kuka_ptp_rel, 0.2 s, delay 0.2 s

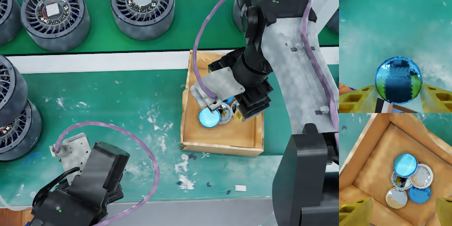R joints 2 103 82 -76 -13 -118, 298 -124 115, -13 22 -97, 88 48 -1, 66. L joints -26 44 26 -55 -18 -45, 155 148 66, 38 15 -91, 37 -93 0, 44. Camera 52 0 816, 30 -1 -96, -3 -100 0

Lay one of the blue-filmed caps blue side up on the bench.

R: PTP_REL {A1 -0.36, A2 -4.29, A3 -7.62, A4 8.09, A5 -3.06, A6 0.11}
R: GRIP(65.6)
L: PTP_REL {A1 -0.41, A2 0.36, A3 -1.25, A4 1.51, A5 -0.12, A6 -0.43}
L: GRIP(32.1)
